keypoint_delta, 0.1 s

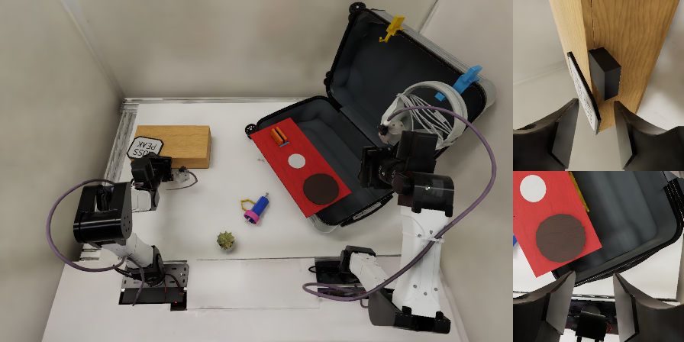R 313 643 379, -4 71 70, 100 0 5, 45. L -368 870 572, 1 43 90, -1 90 -43, 40. Camera 950, 1 86 52, 100 -2 0

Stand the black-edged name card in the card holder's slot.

R500500500495500500504500500 L499498501499504499499496502
